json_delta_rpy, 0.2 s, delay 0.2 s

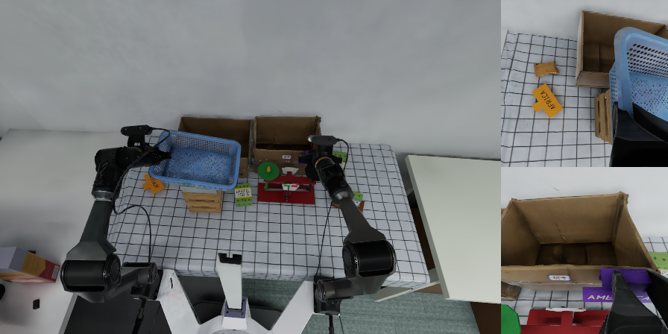R 439 -247 230, 79 2 -61, 3 -100 0, 26. L 332 279 302, 62 -13 -78, 1 -98 18, 5. Camera -155 -40 1026, 54 3 -84, 7 -100 2

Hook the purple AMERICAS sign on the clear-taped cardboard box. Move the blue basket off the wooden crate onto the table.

{"right": {"position": {"x": -0.1, "y": -0.3, "z": 0.1}, "grip": 0.00}, "left": {"grip": 0.00}}
